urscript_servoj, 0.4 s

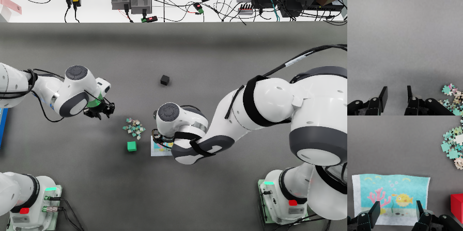R joints 59 24 7 -130 -7 153 70, 211 -33 37, 1 0 -100, 6 -100 0, 62. L joints -25 7 -10 -151 2 156 -50, 338 277 60, -3 1 -100, 21 -98 -2, 36. Camera -80 -29 1024, 40 -3 -92, -3 -100 2
servoj([1.0280, 0.4174, 0.1178, -2.2653, -0.1246, 2.6666, 1.2163]) # right
rq_move(78) # right
servoj([-0.4344, 0.1257, -0.1804, -2.6363, 0.0431, 2.7298, -0.8754]) # left
rq_move(152) # left

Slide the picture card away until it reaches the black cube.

servoj([1.0453, 0.4510, 0.1223, -2.2171, -0.1064, 2.6426, 1.2622]) # right
rq_move(77) # right
servoj([-0.4181, 0.0351, -0.1704, -2.7071, 0.0390, 2.7447, -0.8438]) # left
rq_move(153) # left
